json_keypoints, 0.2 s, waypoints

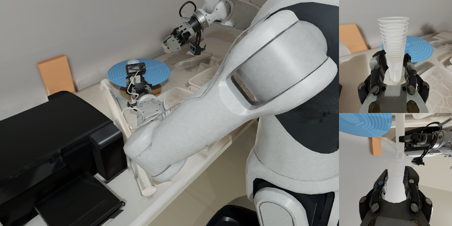R 528 -134 283, 43 74 -52, -86 50 0, 41. L 584 7 160, 87 -50 1, -50 -87 0, 44. Camera -93 616 664, 51 -62 -59, -78 -63 0
{"right": {"points": [476.8, -223.1, 344.6, 554.9, -149.6, 282.7, 502.0, -118.9, 282.7]}, "left": {"points": [480.2, 66.6, 159.0, 568.1, -21.2, 160.5, 600.2, 34.4, 160.4]}}

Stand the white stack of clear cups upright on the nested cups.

{"right": {"points": [476.9, -223.3, 344.4, 551.9, -147.9, 282.5, 505.0, -120.7, 282.6]}, "left": {"points": [479.9, 67.0, 157.3, 571.3, -14.7, 158.5, 596.4, 28.8, 158.4]}}
